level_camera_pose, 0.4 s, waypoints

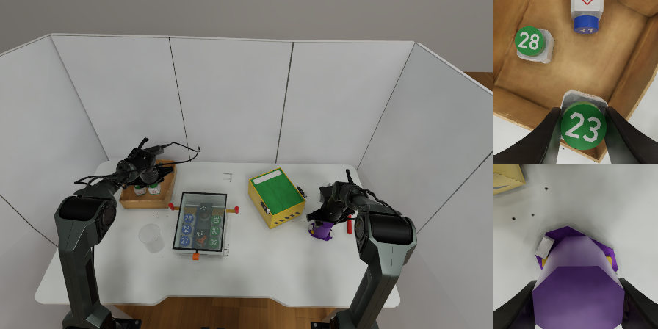R 299 851 458, -1 100 8, 99 -1 17, 57. L -339 799 593, -17 93 31, 90 2 42, 33. Camera 923, 1 76 65, 100 -2 0
R575713365499600508599499517057 L415700398483593531590502542033

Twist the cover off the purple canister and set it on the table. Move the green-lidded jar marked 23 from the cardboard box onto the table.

R575712364497600507593500536016 L420687384487593534595501532000
